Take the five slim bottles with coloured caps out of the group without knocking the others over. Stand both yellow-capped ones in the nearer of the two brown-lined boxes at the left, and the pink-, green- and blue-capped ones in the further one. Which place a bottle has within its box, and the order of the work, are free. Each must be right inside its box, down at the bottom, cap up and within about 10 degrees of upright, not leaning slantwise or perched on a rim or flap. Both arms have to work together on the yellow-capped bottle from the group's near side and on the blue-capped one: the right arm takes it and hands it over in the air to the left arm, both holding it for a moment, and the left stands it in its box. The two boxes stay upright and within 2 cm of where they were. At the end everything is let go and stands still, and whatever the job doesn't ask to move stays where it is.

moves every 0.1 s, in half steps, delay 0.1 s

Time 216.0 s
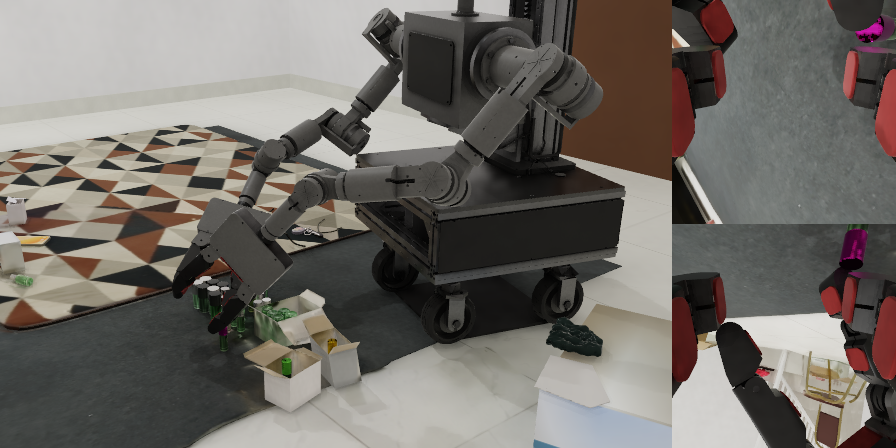C520 R413702675471553421595522480106e496620805 L412703664439574529565567465106e546608613

hold
hold
hold
hold
hold
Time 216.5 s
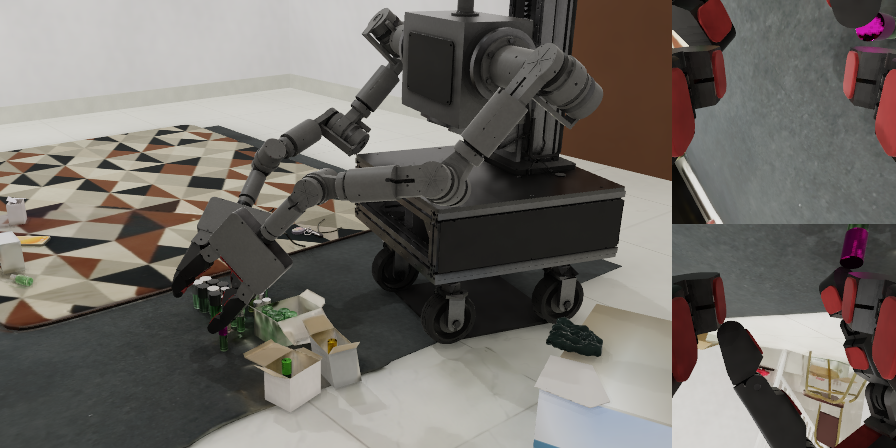C520 R413702676471553421595522480106e496620805 L412702664439574530565567465106e546608613

hold
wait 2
R503488510 L499486498501498497500
R504474520 L499474496501496497500
R503474529 L499470498503492497500
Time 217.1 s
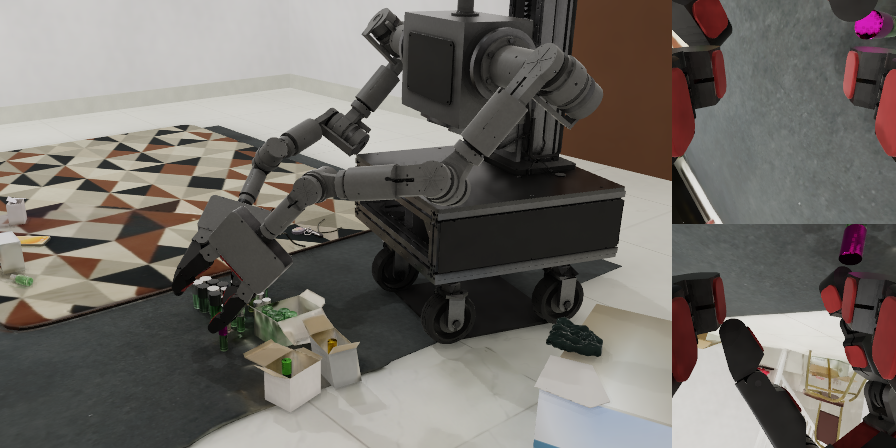C520 R413700676471553420595522480106e496621808 L412701664440574529566567465106e545608613

R504478534 L500474500507490496500
R504486532501502497500 L504486499507488496500
R503494530 L504494501507488496500
R503496530500502500500 L505496503506488494500
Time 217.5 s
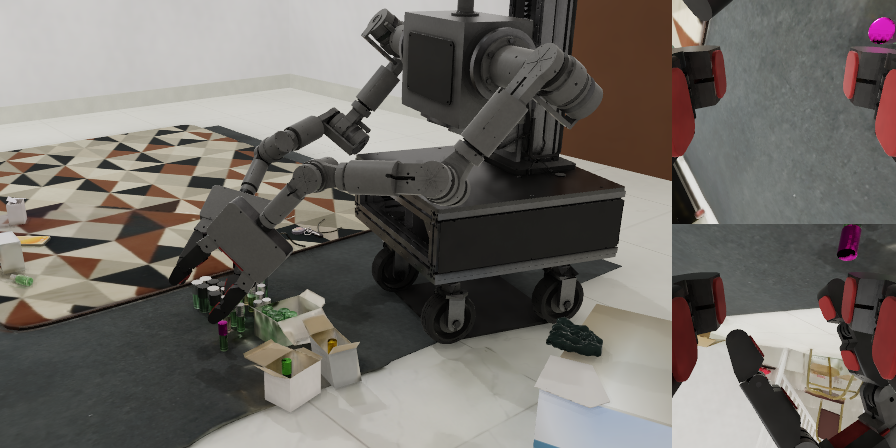C520 R414695683471554421596521480106e497622816 L412696664439575528570567473106e546608612

R503496529500504500500 L505496503506490494500
R502498527 L505496503507490496500
R503500529499502498500 L505498503507488496500
R503502530 L504500501506488494500e497496497
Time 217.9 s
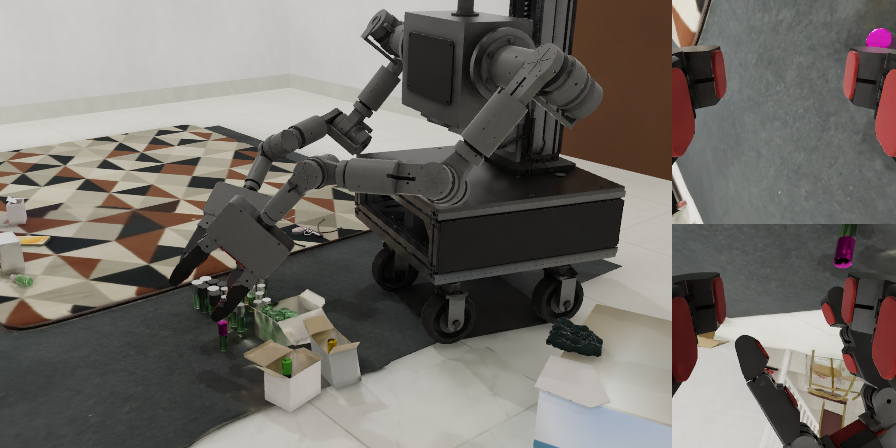C520 R415695688470554421595521478106e499624821 L413695663440576527574565482106e546609613

R503500530501502497500 L504502501506488494500e496494495
R502500527501502497500 L504500501507488496500
R502500527499504498500 L504500501507488496500
R503500529 L503500503507488496500
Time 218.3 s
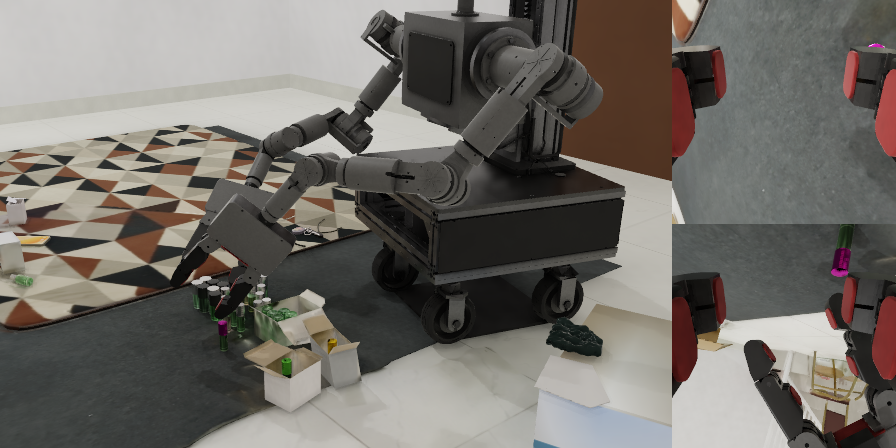C520 R416695694470554422595520477106e500624826 L414695664441576525577563492106e546609614

R503500530499502498500 L505500503507488496500
R503500530499502496500 L505500503507488496500
R502500527e515506514 L504500501506490494500e494492495
R502502527501502497500e517508514 L504500501506488494500e494490494
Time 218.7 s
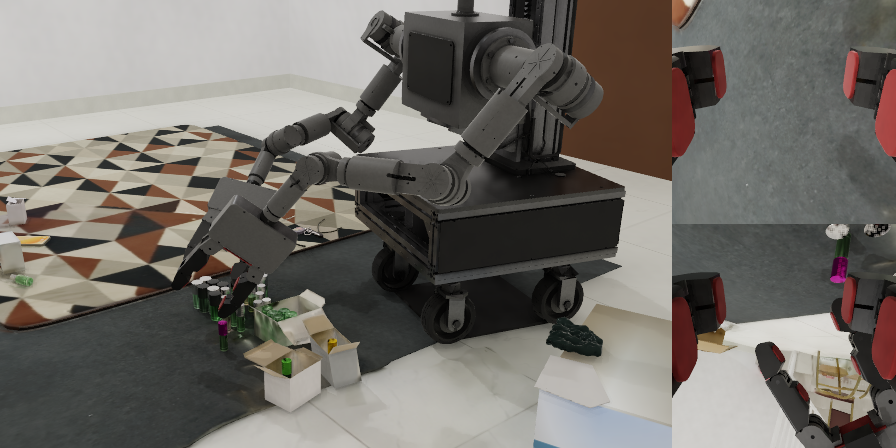C520 R416695700469554422595518475106e503625831 L415696664441577524580560502106e546609615

R504502528501504497500 L503500501507488496500
R504502528 L502500499507488496500
R505504530499502498500 L504500501507488496500
R502500527 L504500501507488496500
